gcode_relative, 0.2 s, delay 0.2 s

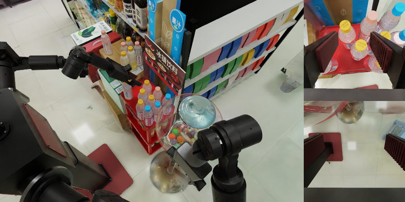R 329 -462 352, 1 2 -100, -2 -100 -2, 86. L 490 18 283, 56 -10 -83, -18 -98 0, 49. Camera 182 -476 1038, 32 39 -86, 76 -65 -1

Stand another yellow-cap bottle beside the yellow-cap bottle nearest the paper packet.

T2 G91 G1 X1.2 Y-4.4 Z-9.8 A-0.4 B-0.3 C0.2 S50.3
